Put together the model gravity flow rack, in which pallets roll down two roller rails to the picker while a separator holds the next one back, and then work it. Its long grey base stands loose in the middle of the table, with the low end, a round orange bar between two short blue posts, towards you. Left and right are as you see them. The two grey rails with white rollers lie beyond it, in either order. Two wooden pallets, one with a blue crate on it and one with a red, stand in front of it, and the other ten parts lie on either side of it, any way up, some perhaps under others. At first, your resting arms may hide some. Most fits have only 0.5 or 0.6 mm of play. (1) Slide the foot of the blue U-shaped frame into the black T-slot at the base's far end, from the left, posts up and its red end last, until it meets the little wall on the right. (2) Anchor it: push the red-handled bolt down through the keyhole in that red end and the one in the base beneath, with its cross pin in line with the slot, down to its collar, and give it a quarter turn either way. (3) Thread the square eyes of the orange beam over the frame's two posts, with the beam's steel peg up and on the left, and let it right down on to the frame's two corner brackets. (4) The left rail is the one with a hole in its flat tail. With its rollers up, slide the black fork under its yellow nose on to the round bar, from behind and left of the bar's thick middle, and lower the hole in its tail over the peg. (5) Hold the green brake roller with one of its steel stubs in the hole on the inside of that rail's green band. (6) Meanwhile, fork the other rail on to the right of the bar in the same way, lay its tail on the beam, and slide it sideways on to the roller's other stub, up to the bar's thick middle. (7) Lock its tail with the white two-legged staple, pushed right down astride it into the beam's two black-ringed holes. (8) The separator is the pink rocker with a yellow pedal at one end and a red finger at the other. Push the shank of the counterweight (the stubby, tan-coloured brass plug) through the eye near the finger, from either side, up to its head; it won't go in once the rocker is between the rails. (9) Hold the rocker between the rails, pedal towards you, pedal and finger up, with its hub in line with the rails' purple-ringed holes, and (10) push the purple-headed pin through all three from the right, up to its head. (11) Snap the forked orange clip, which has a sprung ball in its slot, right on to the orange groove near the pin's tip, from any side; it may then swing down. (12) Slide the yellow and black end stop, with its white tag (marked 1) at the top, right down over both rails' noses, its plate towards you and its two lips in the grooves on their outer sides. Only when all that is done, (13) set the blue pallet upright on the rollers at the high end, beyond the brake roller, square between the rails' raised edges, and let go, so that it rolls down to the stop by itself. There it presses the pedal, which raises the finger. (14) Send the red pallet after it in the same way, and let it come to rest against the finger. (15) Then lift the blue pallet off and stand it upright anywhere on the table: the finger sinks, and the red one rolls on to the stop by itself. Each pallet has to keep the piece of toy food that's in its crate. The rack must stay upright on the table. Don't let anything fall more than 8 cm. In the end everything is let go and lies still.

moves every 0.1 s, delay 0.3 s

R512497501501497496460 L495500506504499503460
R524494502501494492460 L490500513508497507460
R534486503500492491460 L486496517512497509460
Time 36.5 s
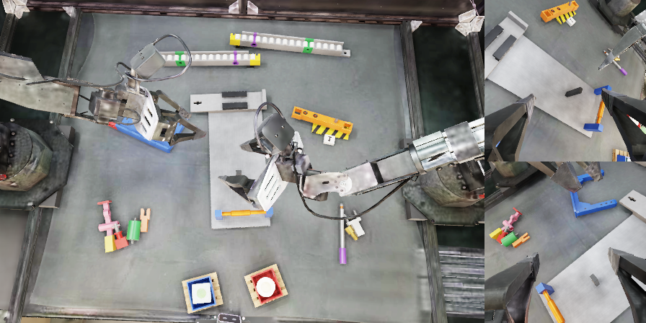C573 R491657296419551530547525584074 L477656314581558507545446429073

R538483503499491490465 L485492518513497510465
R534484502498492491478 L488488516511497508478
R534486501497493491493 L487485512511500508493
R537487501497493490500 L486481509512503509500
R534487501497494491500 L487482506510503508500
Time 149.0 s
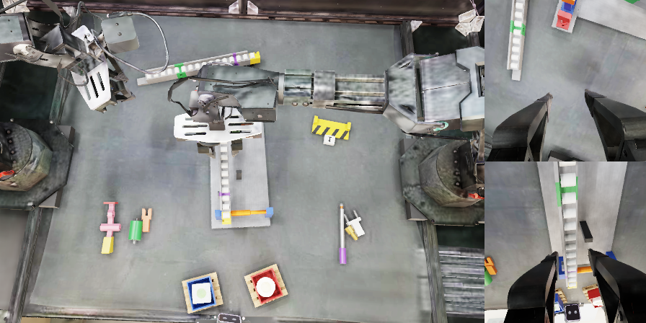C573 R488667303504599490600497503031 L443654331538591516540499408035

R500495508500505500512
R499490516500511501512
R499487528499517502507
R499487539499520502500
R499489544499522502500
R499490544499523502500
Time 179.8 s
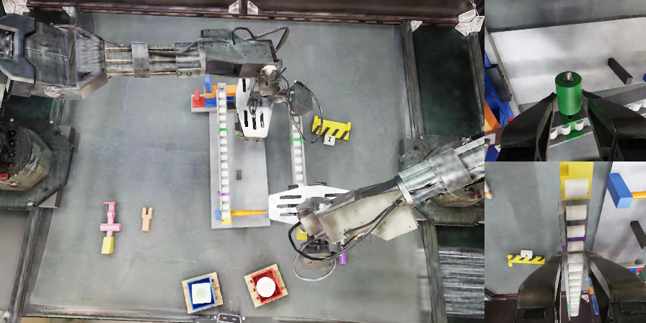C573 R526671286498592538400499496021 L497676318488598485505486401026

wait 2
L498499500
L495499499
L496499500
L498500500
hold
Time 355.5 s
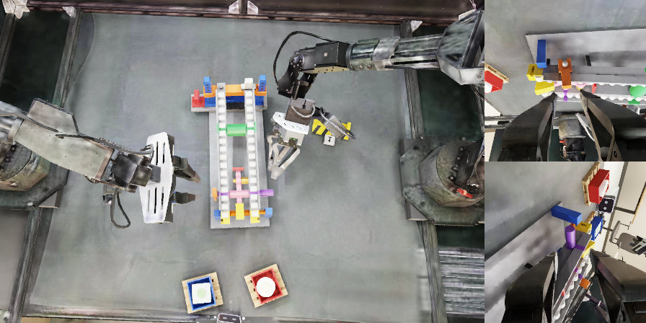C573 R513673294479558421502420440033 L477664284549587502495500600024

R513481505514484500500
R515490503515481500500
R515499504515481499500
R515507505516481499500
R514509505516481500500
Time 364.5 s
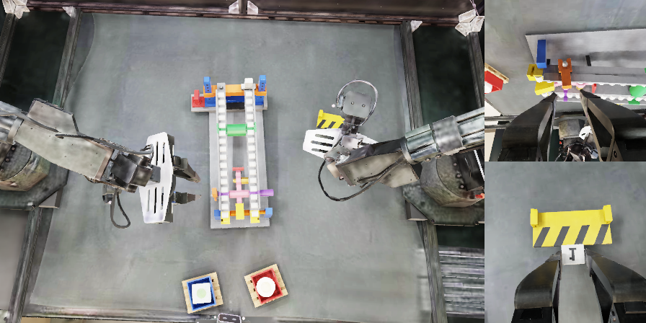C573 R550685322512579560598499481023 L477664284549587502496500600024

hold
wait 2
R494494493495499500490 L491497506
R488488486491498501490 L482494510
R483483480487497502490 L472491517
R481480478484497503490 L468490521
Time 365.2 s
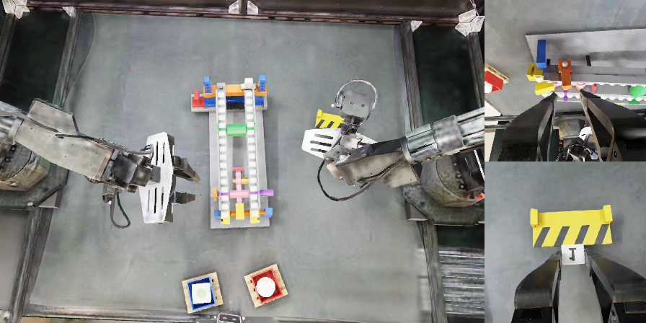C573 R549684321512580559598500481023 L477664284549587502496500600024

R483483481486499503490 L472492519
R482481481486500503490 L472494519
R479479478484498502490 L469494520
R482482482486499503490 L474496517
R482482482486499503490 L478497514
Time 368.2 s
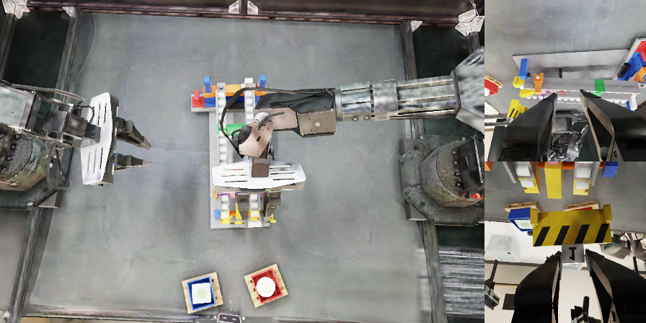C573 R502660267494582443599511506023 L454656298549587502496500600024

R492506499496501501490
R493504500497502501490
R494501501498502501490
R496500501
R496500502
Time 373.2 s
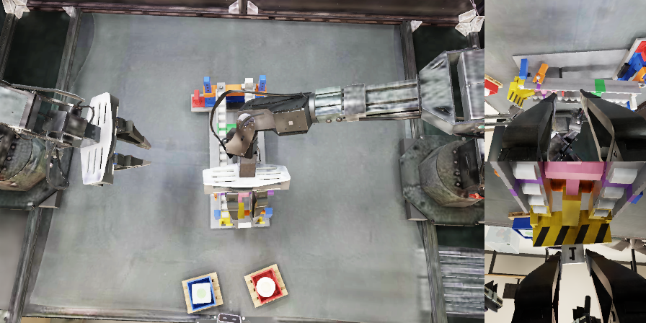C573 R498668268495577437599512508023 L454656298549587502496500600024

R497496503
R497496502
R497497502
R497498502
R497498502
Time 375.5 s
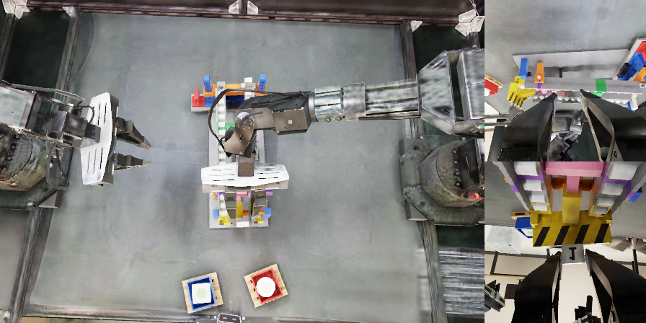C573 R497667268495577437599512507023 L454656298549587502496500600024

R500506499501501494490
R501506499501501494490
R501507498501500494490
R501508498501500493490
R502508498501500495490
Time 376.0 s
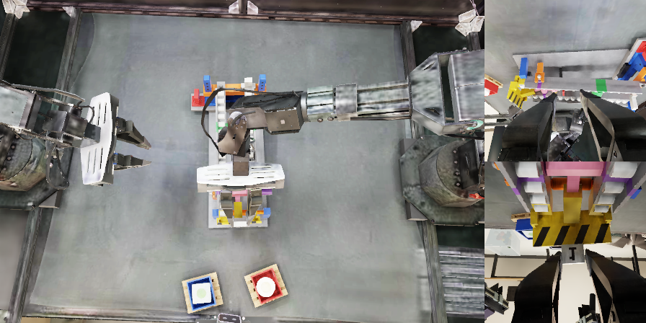C573 R496667268498577437600507506023 L454656298549587502496500600024

R503507498501499496490
R503507498500499497490
R503506498
R503507498501500497490
R503505498
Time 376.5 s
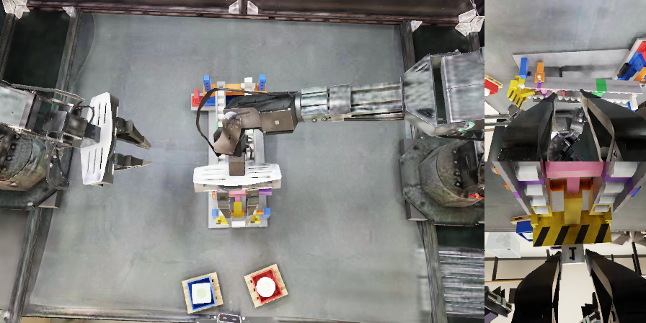C573 R495667268501577437600503505023 L454656298549587502496500600024

R503504498
R503503498
R503502498
R503502498
R502501498
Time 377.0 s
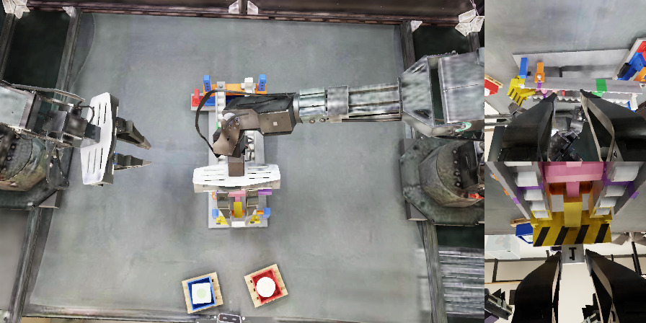C573 R495669268502578437600502504023 L454656298549587502496500600024

R502501498
R502501499
R502500498
R502500498
R502501498
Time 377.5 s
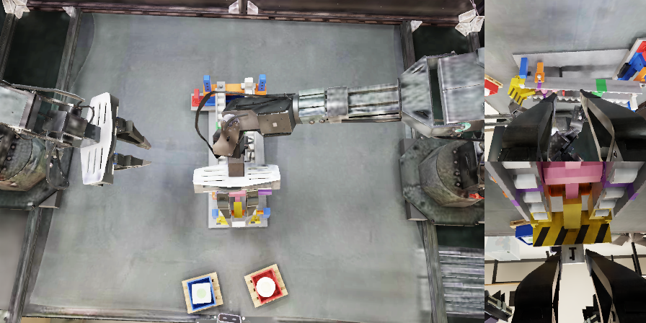C573 R496669268502578438600501504023 L454656298549587502496500600024

R502500498
R502500498
R501500498
R501501498
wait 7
R500503499
R501504499
R502507498501500500490
R502508497
R502506497
R502503497
R502504497
R502504497
R501503497
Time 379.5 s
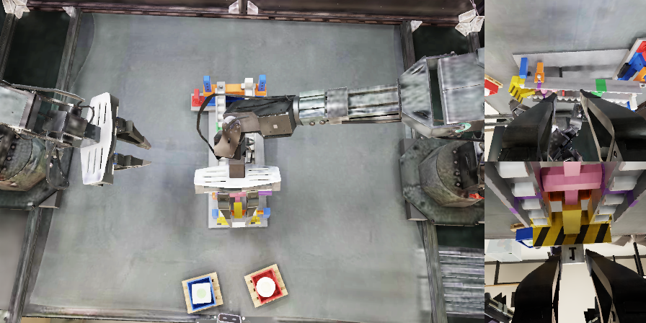C573 R496670268501578438600501503023 L454656298549587502496500600024

R501503497
R501503497
R501503497
R501503498
R501503498
R501503498
R501503498
R501503498
R501502499500500500514
R501501499500500501514
R501500499500499500511
R499497500
R500497500
R499497500
R499496499
R498497500
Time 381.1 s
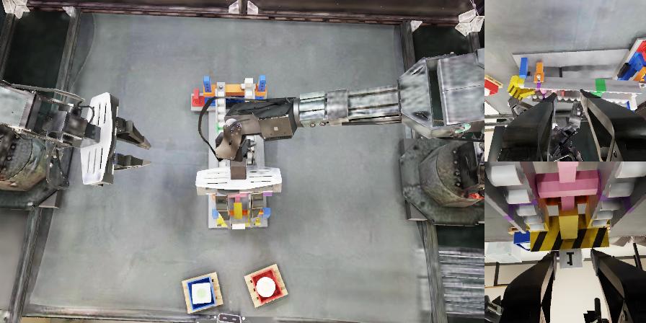C573 R496672268502579438600500503036 L454656298549587502496500600024

R498492504
R498488508
R496481512
R495477517
R495475520500502502500
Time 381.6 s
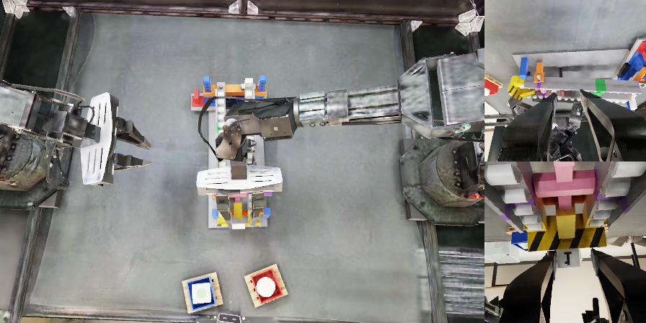C573 R497672268503579438600500504036 L454656298549587502496500600024

R495472520500503503500
R496476514500503503500
R496482508500502503500
R496487505
R496488504500502503500
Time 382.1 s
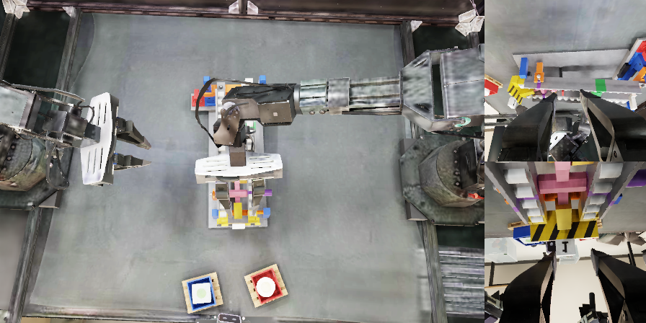C573 R497667273505578438600499506036 L454656298549587502496500600024

R496488503500502503500
R497489503
R497490503
R497494502
R498496502
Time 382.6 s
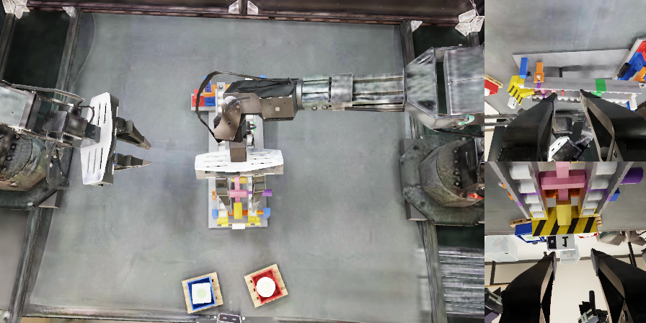C573 R497664274504578438600500505036 L454656298549587502496500600024

hold
hold
hold
hold
hold
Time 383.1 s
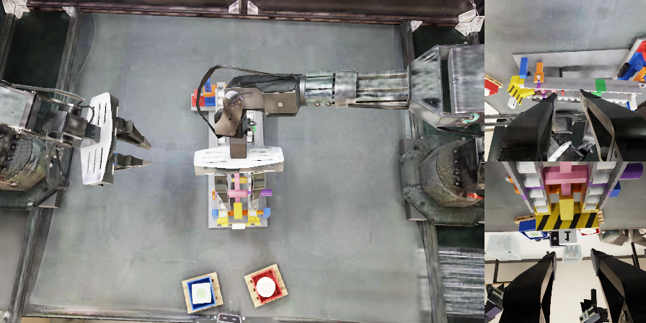C573 R496662275502578438600501504036 L454656298549587502496500600024

R513498507 L502503494499495501540
R525496514 L505504488497490501540
R536496519 L506505482497489502532
R539498520 L508504481497489502513
R539499518 L509503481497488502500
R538500516 L511504479496485503500
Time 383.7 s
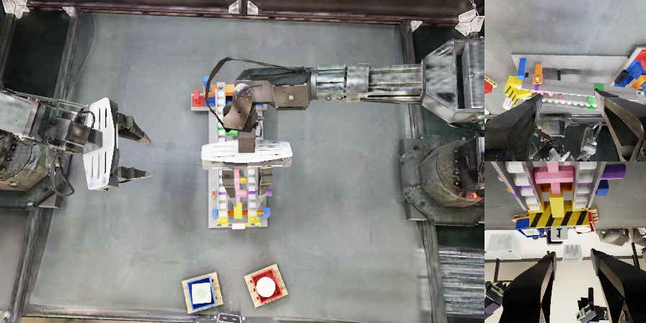C573 R499660277500578438600502504036 L455657297547588504488502599057

R538501516 L511505476496483503500
R526503510 L512506473495482503500
R515506504500499497500 L512506472495482503500
R508508499500499497500 L512506473495481503500
R506508498500498497500 L512505473495480504500
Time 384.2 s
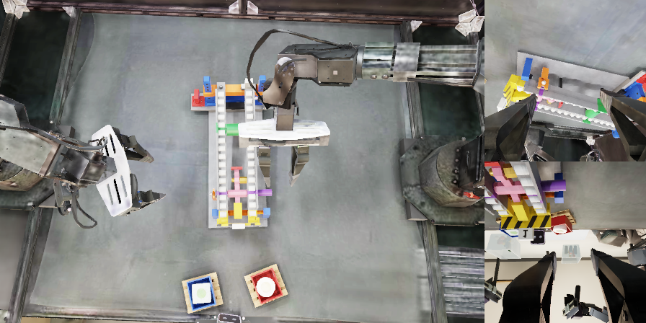C573 R515656286499579438600504502036 L458661287540591509461508592069

R506507498 L512505472495480503500
R506507497 L512505472494480503500
R504506498 L512505471494481503500
R503505498 L512505471493480503500
R501504498 L512505470493480503500
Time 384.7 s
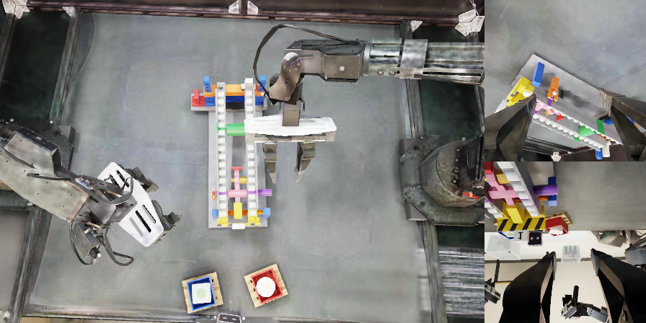C573 R517656287499579439600503502036 L462665277531594514436510576069

R501503498 L511504470493480503500
R501503499 L512503470494480503500
R501503499 L512503470494480503500
L511503470493480503500
L511502470493480502500
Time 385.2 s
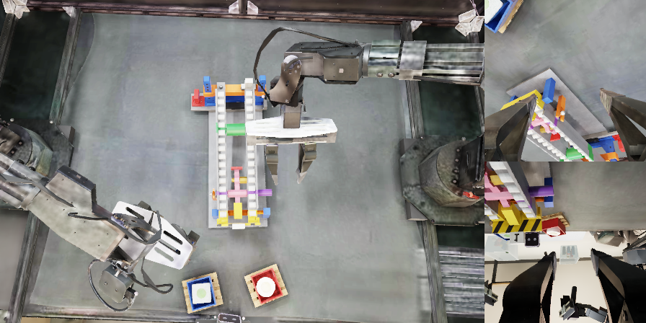C573 R518657286501579439600501503036 L467671264519597514413511547069

L512501469493480502500
L512502469493480502500
L512501469493480502500
L511500471493481502500
L508497478495488501500
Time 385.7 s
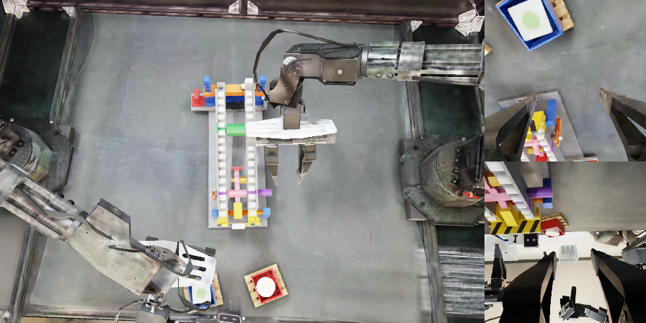C573 R518658286502579438600501504036 L472675253509599511401507515069

L507495481495490500500
L507494482495490500500
L506494483495491500500
L506493484496493499500
L505492488497495499500
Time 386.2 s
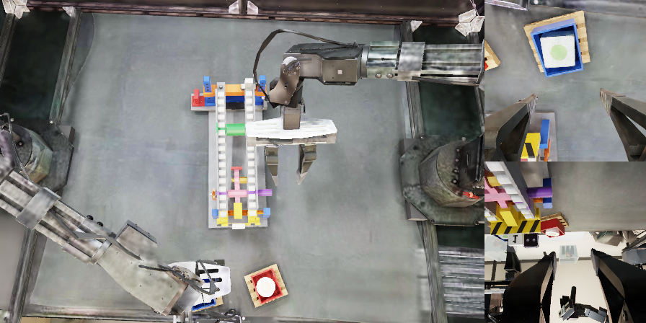C573 R518658286502579438600501504036 L475679244502600506400503491069

L504491488497496499500
L504491487497495498500
L505492487497494498500
L505492487497494499500
L504491490497497499500
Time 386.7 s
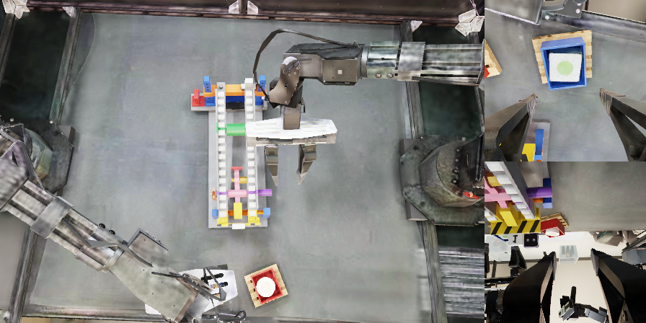C573 R518658286502579438600501504036 L476681241499600503402500480069

L503489492497499498500
L502489494498500498500
L503489495498500497500
L503489495498500497500
L502489495498500497500
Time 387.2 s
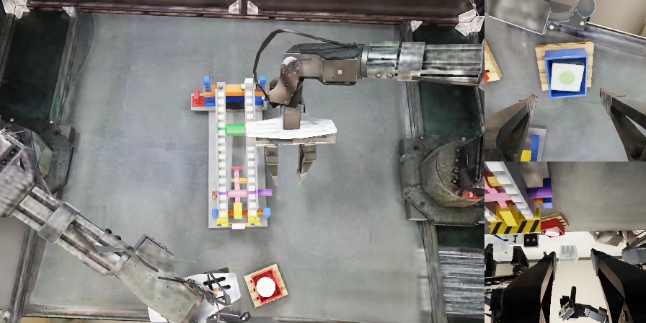C573 R518658286502579438600501504036 L477682238498600502403498475069

L502489495498500497500
L502489496
L502491498
L501495499
L500497499
hold
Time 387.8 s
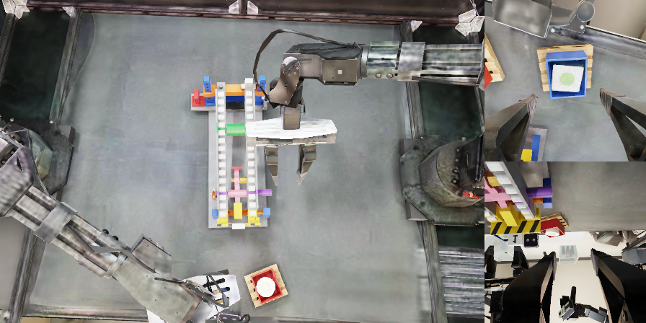C573 R518658286502579438600501504036 L477680237500600500403500474069

hold
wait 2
L500509499
L499516497501500501500
L499519497
L497523499502500502500
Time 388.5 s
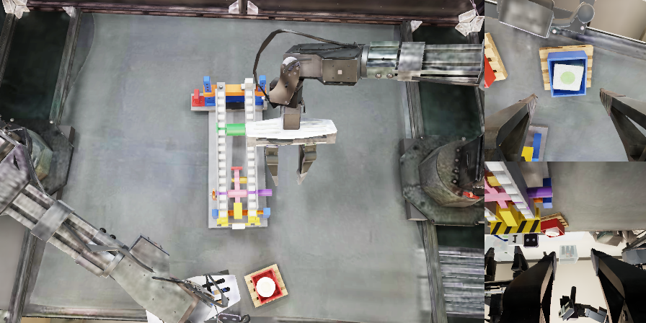C573 R518658286502579438600501504036 L478679237501600499403501474069

L497523500
L497522502502500502500
L495520504502500503500
L495519505503500503500
L494520504503501503500
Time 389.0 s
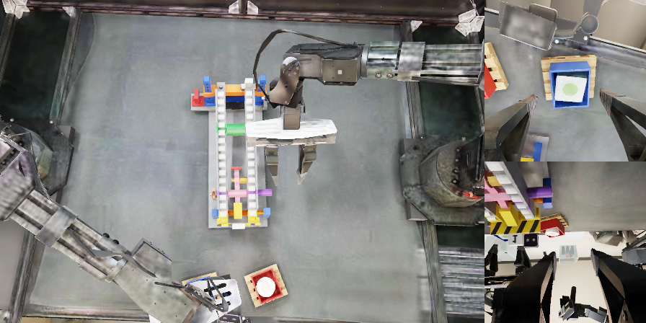C573 R518658286502579438600501504036 L479682235502600498403502474069

L494521504502501503500
L495521504502500503500
L495519505502500503500
L495516505502501503500
L495514505502501503500
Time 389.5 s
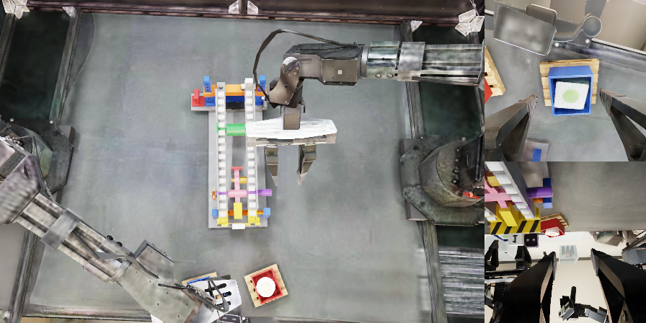C573 R518658286502579438600501504036 L479686235503600498403502474069

L495513505502500503500
L495513505502500503500
L495513505502500503500
L497509504
L498504503
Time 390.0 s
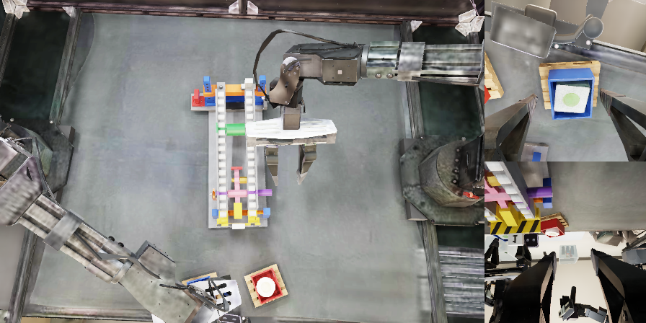C573 R518658286502579438600501504036 L479687235502600499403502474069

L499503502
L499501501
hold
hold
hold
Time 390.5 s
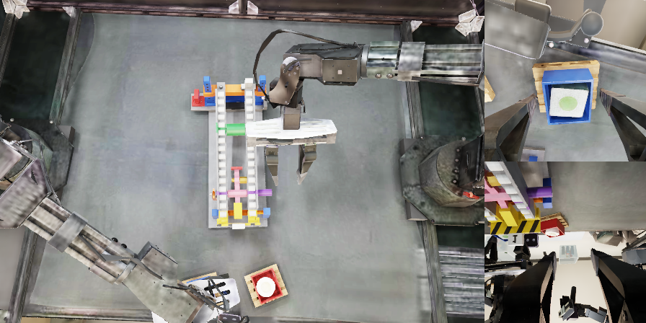C573 R518658286502579438600501504036 L477690235500600500403500474069

L500500501501500500460
L500500501500500500460
L500499500500500500460
L500500500500500500460
L500500500500500500460
L500500500500500500460
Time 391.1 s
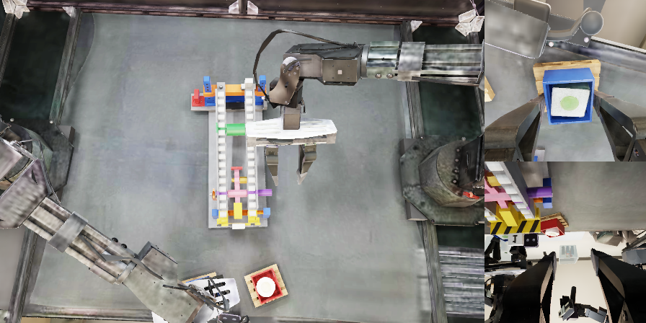C573 R518658286502579438600501504036 L477690236500600500403500474048

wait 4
L500491500
L500482500
L501474500
L503468497
L507471495498500497490
L507478495498500496490
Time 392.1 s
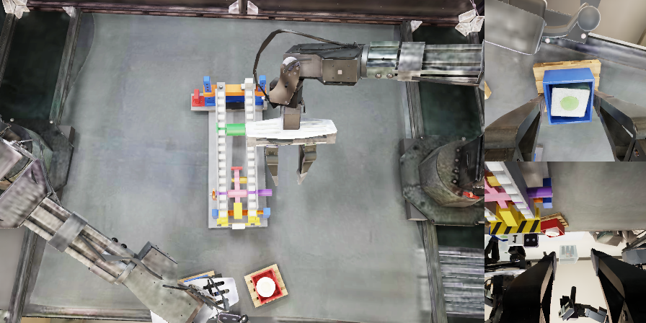C573 R518658286502579438600501504036 L476690236498600502403499474048

L506484496498500497490
L506485495497500497490
L506485495497500496490
L506485496498500496490
L505488496498500497490
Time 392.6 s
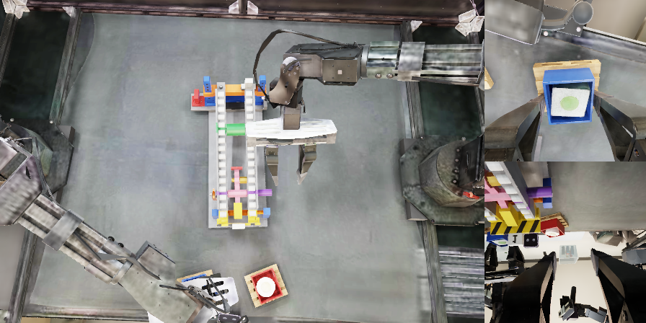C573 R518658286502579438600501504036 L476685237496600503403497474048

L503494498
L501497499
hold
hold
hold
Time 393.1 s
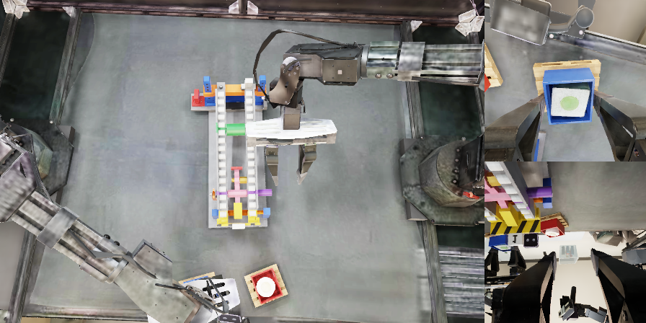C573 R518658286502579438600501504036 L477682236499600501403500474048

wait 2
R503499502502496503500 L501488509
R507499503505492506500 L503476518501501500490
R511498504507490507500 L504468524
R512497503508489508500 L505466526501501500490
R512497503508488508500 L505465525
R508497502505491506500 L503477516
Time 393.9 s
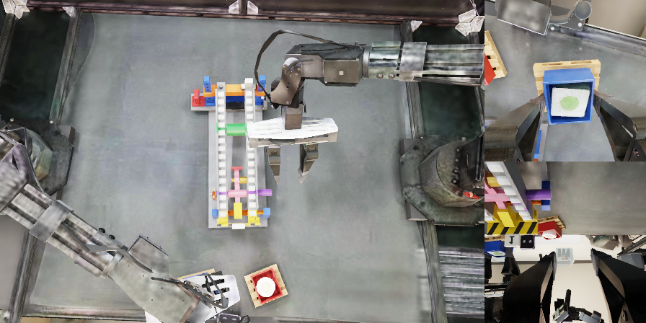C573 R519658287502581441600504509036 L477676239500600501403500475048

R508498502505491506500 L504481520501501500490
R510498504507490507500 L504480525501502501490
R511498504508489508500 L505476532502502501490
R508497502506492506500 L505484525
R508498502506492506500 L505491527501501500490
